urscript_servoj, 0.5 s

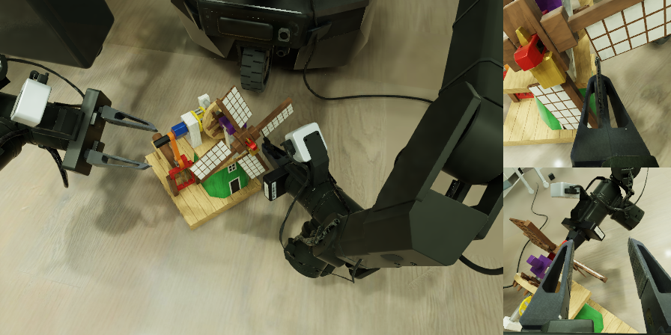R joints 28 89 -45 -38 57 -55, 272 -43 281, -4 100 -8, 92 0 -40, 45. L joints -19 114 -83 40 -45 143, 149 97 165, -65 -74 -18, -74 67 -4, 0. Camera 516 163 642, -56 -14 -82, -25 97 0
servoj([0.4863, 1.5461, -0.7781, -0.6674, 1.0011, -0.9578]) # right
rq_move(143) # right
servoj([-0.3397, 1.9964, -1.4454, 0.6971, -0.7860, 2.5018]) # left
rq_move(255) # left

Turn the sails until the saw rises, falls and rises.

rq_move(140) # right
servoj([-0.3507, 2.0502, -1.5897, 0.7708, -0.7869, 2.4841]) # left
